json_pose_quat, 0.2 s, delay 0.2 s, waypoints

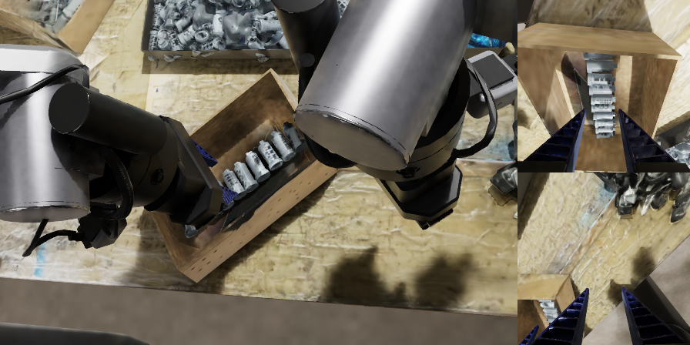R 296 -158 105, -1 0 -100, -80 -60 1, 45. L 316 46 48, 9 -11 -99, 80 60 0, 45. Camera 157 -195 714, 24 27 -93, 7 -96 -26
{"right": {"position": [0.296, -0.158, 0.105], "rotation": [0.002, 0.894, -0.449, -0.002], "gripper": 0.045}, "left": {"position": [0.316, 0.046, 0.048], "rotation": [0.065, 0.449, 0.891, -0.031], "gripper": 0.045}}

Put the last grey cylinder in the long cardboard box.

{"right": {"position": [0.296, -0.159, 0.105]}, "left": {"position": [0.313, 0.078, 0.107], "rotation": [0.072, 0.448, 0.890, -0.034], "gripper": 0.044}}
